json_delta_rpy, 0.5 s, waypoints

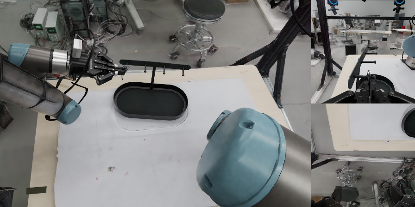R 377 -495 412, 47 1 -88, -1 100 0, 87. L 381 -20 170, -2 -95 -31, -100 3 0, 6. Camera -112 3 760, 50 -17 -85, -17 -98 9

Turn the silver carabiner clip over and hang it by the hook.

{"left": {"position": {"x": 3.4, "y": 1.1, "z": -3.7}, "rotation": {"roll": 0.1, "pitch": 0.0, "yaw": -0.1}, "grip": 0.03}}
